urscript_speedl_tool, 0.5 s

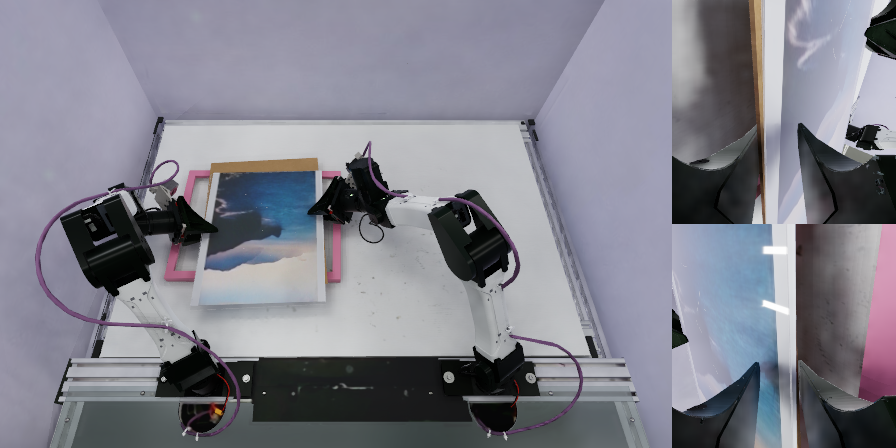R -49 887 559, -75 54 38, 57 82 -4, 26. L -312 881 499, 76 51 40, 50 -86 12, 25. Camera 934, 0 86 51, 100 0 0

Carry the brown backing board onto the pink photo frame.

speedl(in_tool([-0.015, 0.037, 0.018, -0.05, -0.02, 0.02]), a=5) # right
rq_move(255) # right
speedl(in_tool([-0.007, -0.034, 0.013, 0.03, 0.00, 0.00]), a=5) # left
rq_move(219) # left
